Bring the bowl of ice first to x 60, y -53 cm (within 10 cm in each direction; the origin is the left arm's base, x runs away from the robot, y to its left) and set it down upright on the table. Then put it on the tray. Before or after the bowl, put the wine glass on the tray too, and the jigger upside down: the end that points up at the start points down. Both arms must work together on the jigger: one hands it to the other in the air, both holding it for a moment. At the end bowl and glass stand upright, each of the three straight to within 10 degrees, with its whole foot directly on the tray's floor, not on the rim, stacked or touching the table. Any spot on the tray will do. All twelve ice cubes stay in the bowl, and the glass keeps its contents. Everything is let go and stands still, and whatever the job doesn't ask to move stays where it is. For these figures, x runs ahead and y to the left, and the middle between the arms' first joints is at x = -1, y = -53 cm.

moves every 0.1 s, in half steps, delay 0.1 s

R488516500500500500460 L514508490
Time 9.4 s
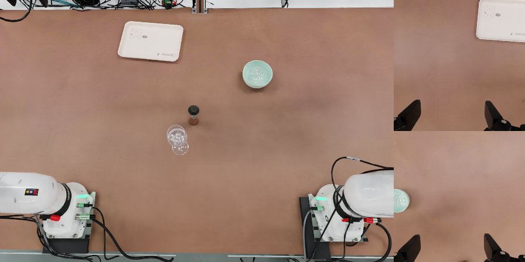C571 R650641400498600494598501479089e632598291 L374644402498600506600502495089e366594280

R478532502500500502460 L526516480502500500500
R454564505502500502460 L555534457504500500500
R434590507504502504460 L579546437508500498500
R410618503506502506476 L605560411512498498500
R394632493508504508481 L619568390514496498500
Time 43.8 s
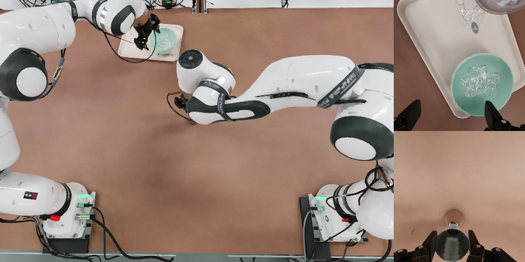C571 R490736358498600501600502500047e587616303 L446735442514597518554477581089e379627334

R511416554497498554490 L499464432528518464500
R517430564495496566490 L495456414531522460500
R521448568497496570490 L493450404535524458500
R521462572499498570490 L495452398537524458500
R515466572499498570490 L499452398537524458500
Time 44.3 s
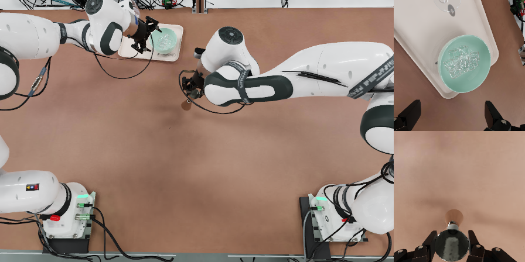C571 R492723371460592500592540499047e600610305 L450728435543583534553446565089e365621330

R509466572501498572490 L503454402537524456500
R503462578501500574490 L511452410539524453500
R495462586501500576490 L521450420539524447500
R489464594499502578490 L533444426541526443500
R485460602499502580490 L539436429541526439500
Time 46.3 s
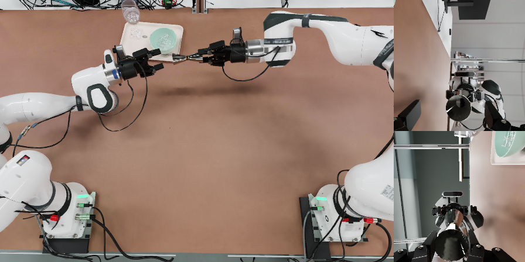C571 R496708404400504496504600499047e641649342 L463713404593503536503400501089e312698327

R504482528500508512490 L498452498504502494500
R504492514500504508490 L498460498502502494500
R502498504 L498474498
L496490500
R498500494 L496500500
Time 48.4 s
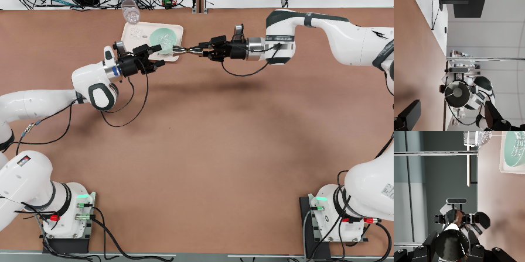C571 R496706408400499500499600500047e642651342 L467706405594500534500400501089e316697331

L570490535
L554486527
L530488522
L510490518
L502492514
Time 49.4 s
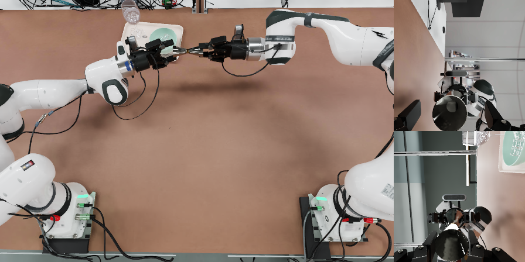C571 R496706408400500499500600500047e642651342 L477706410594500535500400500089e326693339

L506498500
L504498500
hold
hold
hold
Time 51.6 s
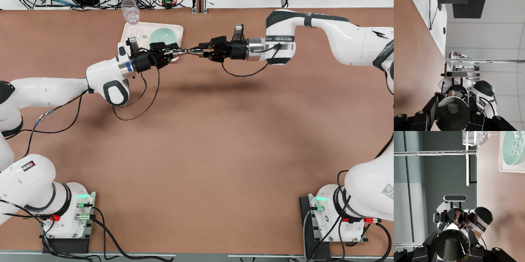C571 R496706407400499499499600499047e642651342 L477706409594500535500400501046e327691340

hold
hold
hold
hold
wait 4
R500498502500500500539
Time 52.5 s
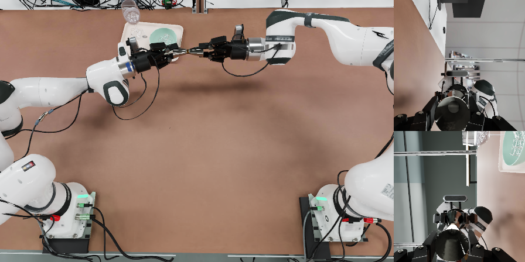C571 R496706408400499499499600500047e642651342 L477706409594500535500400500046e327690340

R500498502500500500538
R498498502500500500538
R498498500500500500530
R498500498500500500516 L494492506
R498500496 L492492506
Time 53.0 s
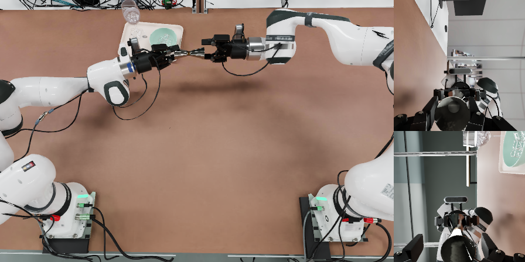C571 R497706408400499500499600500086e642651342 L478708408594502534502400500046e327690340

R498502496 L494492506
L494492504
R498502498 L494492504
R498502498 L494492502
R498502498 L496494502
R498502498 L498494500
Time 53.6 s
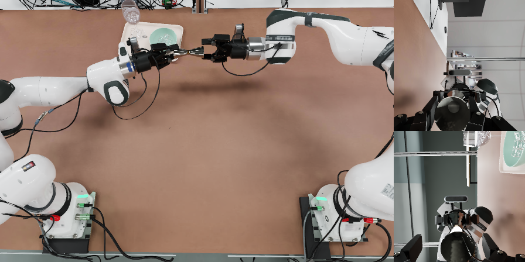C571 R496706408400499500499600500086e642651342 L478707409594501535501400499046e327690340

R498502498 L500496498
R520502498 L484486498
R540502497 L468478498498500500490
R584502497 L432470511498500514490e438452471
R622502494 L402470519498502528490
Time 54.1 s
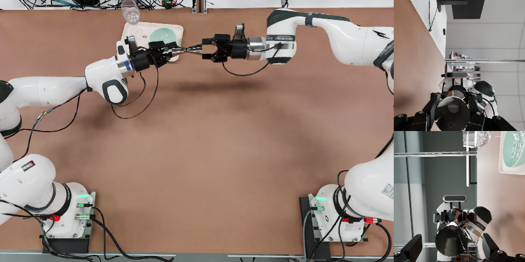C571 R499706409400499501499600499086e645650341 L474704411593500537500400500046e324687338

R634498490 L388484533499504550490
R632496482 L385500543501506568490
R602498475504492496500 L397518551499506578490e449334461
R572500469504492494500 L413528555499506582490e482332472
R538502468504490492500 L423534563497504582490
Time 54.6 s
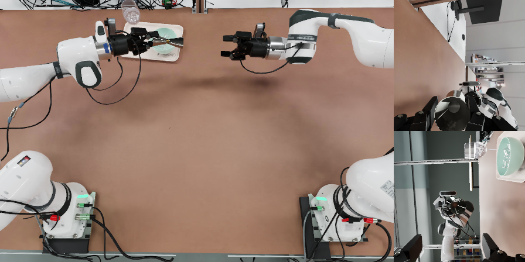C571 R519706412400496504496600498086e656648338 L454702420589530534531405501046e313671331

R520502470504490492500 L427534575497502582490
R512502472504490494500 L427534585499500580490
R512502476504492494500 L425528593499498580490
R512502478502492494500 L423526597501498578490
R514502480504492494500 L421522599501498578490
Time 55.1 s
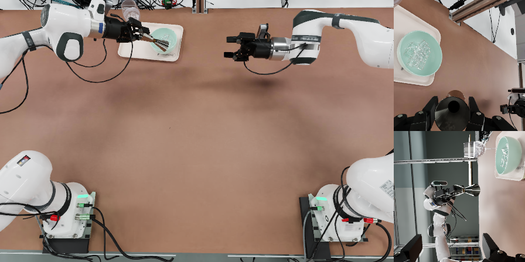C571 R520706410400497503497600498086e658646336 L441709431567568531571429501046e317650330

R512502484502492494500 L419518601501500578490
R510500490502496496500 L415520603503500580490e622414528
R506498494 L415526601503502576490e624432530
R502500496 L417530597503502574490
L423536589503502566490
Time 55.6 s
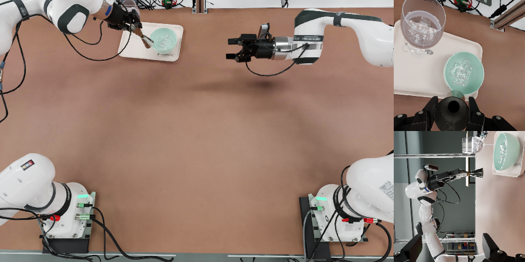C571 R521706408400500499500600500086e657643335 L429715445531590529594467501046e333638335

L427544581503502558490
R500500504 L437556569503502546490
R500498504 L441566561504502538490
R500496504 L451566549502502530490
R498496504 L459564541502502522490
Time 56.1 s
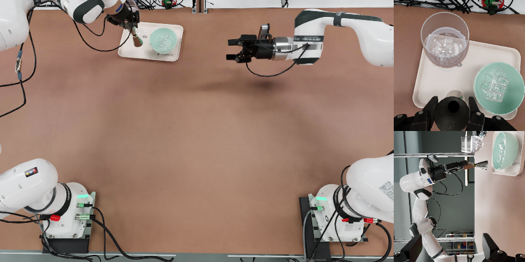C571 R522706407400501499501600500086e657643335 L422724453507595529600492501046e347637339

R498496504 L468558534502502516490
R496498504 L474554530502502512490
R496498504 L478548528502502510490
R496498504 L482544528502500508490
R496498504 L484536528504500506490
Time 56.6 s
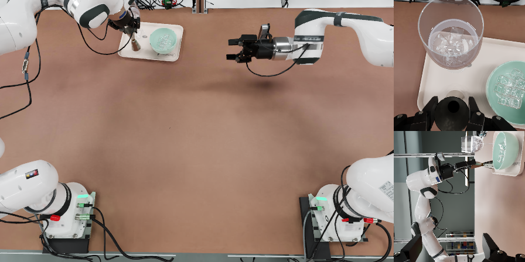C571 R522706407400500499500600500086e657643335 L420732454503596528600497500046e349640342

R498498504 L484532528504500506490
R498498504 L486528528504500506490
R498498504 L486526528506500504490
R498496504 L488524530506500504490
R500496506 L488524528506500504490e514516510
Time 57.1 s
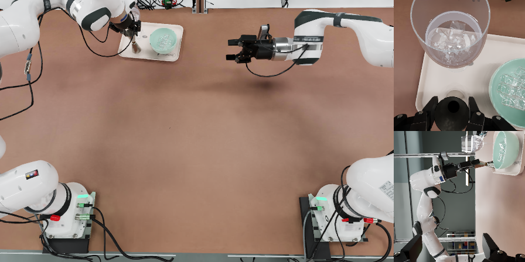C571 R521706407400499499499600499086e657643335 L420736454503596528600497500046e349642342

R500498506 L486524526504498506490e514514510
R500500506 L486522526504498506490
R500500506 L488516524504498506490
R498500504 L490510524504498504490
R498500504 L488508524
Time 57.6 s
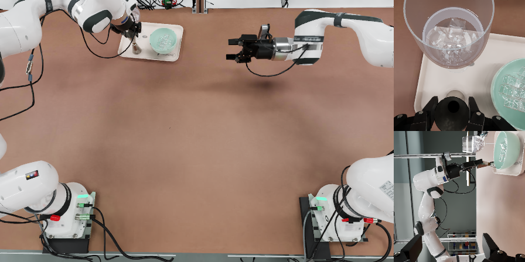C571 R522706408400499500499600499086e658644335 L420738454502596528600498499046e350642343

L488508524
L486508524
L490508522
L494508516
L498506510
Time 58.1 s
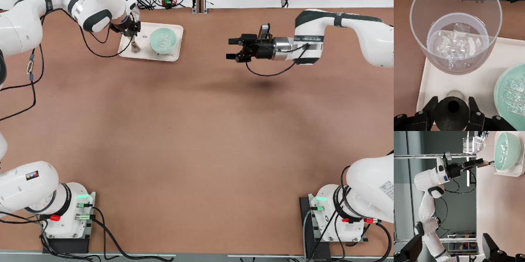C571 R522706408400499500499600500086e658644335 L418739457501596529600499500046e351643343

L500504504
hold
hold
hold
hold
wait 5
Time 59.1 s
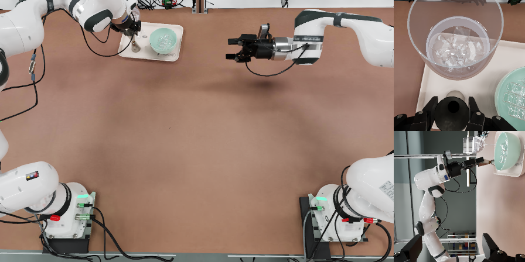C571 R521706408400499500499600500086e657644335 L418739457501595530600499500046e351644344

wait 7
L500500496500500500536
L500500496500500500536
L500500496500500500536
L500500498500500500529
L498498500500500500516
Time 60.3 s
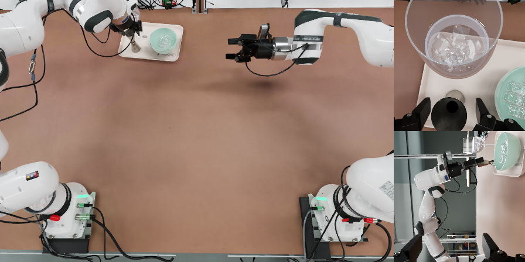C571 R521706408400499500499600500086e657644335 L418740457501595530600499500080e351644344

L498496502
L498496502
L498496500
hold
hold
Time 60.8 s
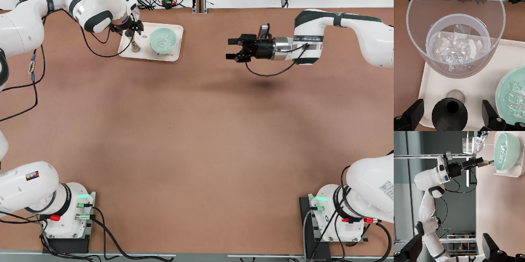C571 R521706408400499500499600500086e657644335 L418740457501595530600499501082e351643344

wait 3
L498480494
L496462488
L494426476
L492398464
L489392456
L487400454
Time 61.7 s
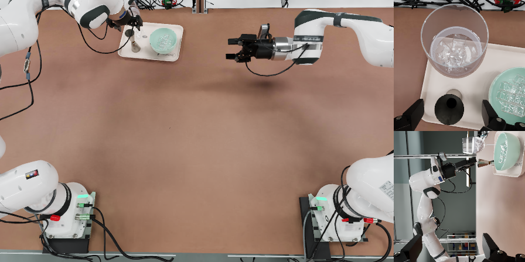C571 R521706408400499500499600500086e657644335 L419728456502595532600497501082e349639341

L487428458496500504500
L490454466496502504500
L494480474
L496494480494502500500e506478488
L498500484494500500500
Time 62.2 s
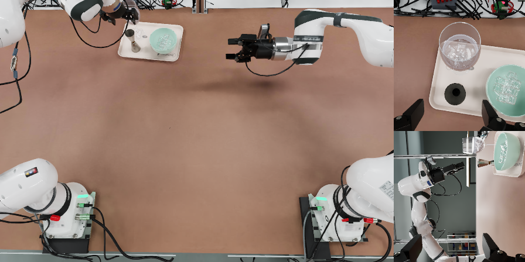C571 R521706408400499500499600500086e657644335 L418717452500595532600499501082e348631336

L496500488
L494498494
L494496494
L494496496
L498496500
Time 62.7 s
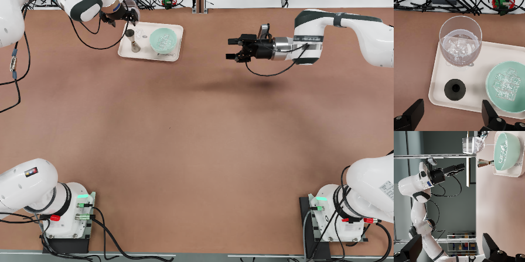C571 R521706408400499500499600500086e657644335 L417718450501595530600499501082e348630336

hold
L506500502
L506502502
L504502502
L502502504
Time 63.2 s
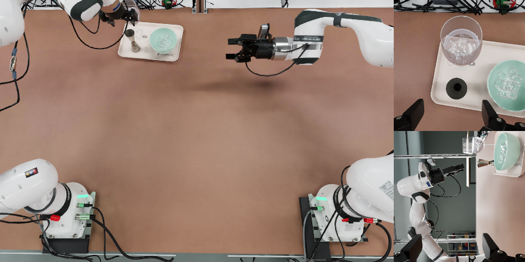C571 R521706408400499500499600500086e657644335 L417717450499595530600500501082e349629335

hold
hold
hold
hold
hold
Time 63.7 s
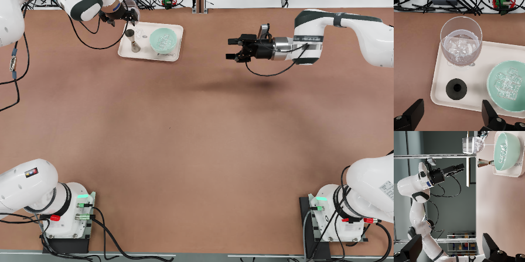C571 R521706408400499500499600500086e657644335 L417717450500595530600500501082e349629335

hold
hold
hold
hold
hold
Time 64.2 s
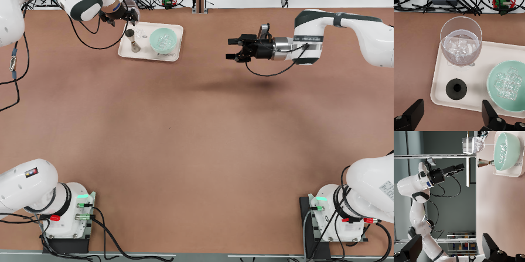C571 R521706408400499500499600500086e657644335 L417717450500595530600500501082e349629335

hold
hold
hold
hold
hold
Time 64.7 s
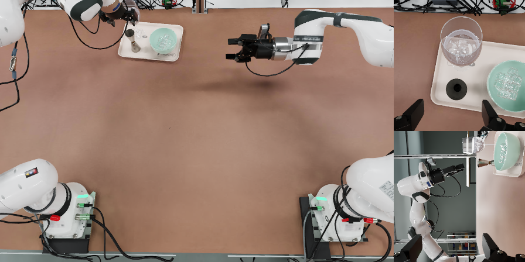C571 R521706408400499500499600500086e657644335 L417717450500595530600500501082e349629335

done
